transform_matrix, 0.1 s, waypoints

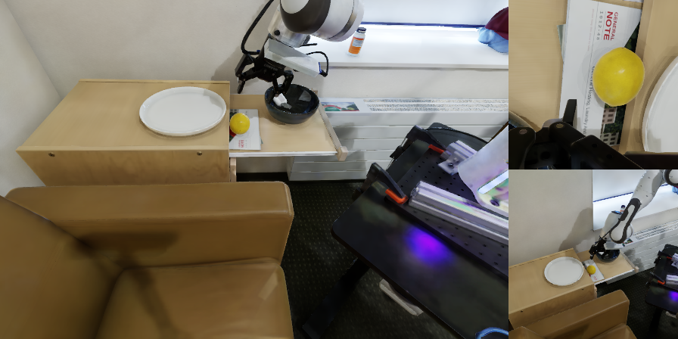R 556 183 131, 24 29 -92, 53 76 38, 84. Camera 110 614 492, 48 -49 -73, -68 -74 5
matrix: -0.810 0.532 0.245 0.556 0.585 0.756 0.292 0.183 -0.030 0.380 -0.924 0.131; gripper: 0.084

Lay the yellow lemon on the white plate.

matrix: -0.778 0.579 0.242 0.562 0.628 0.716 0.305 0.184 0.003 0.390 -0.921 0.111
